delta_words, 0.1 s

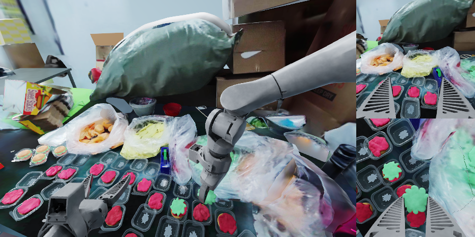R 114 549 311, -1 100 3, 69 -2 73, 55. L -233 436 303, 1 34 94, 100 0 -1, 119. Base. Camera 659, 0 54 84, 100 0 0

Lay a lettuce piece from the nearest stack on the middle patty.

R left 12 down 17 near 15 ccw 1 tipleft 1 close 4 L right 0 close 1 B500500500
